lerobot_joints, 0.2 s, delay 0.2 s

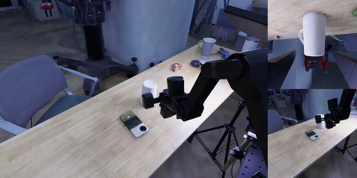R joints -26 136 58 55 0 -179, 485 -232 120, 83 -39 -40, 44 90 2, 85. Camera 165 248 595, 54 -56 -62, -72 -70 0
{"j1.pos": -25.6, "j2.pos": 136.1, "j3.pos": 57.5, "j4.pos": 54.7, "j5.pos": -0.1, "j6.pos": -178.9, "grip.pos": 99}

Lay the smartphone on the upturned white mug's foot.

{"j1.pos": -22.4, "j2.pos": 136.2, "j3.pos": 59.4, "j4.pos": 46.9, "j5.pos": 0.1, "j6.pos": -178.4, "grip.pos": 99}
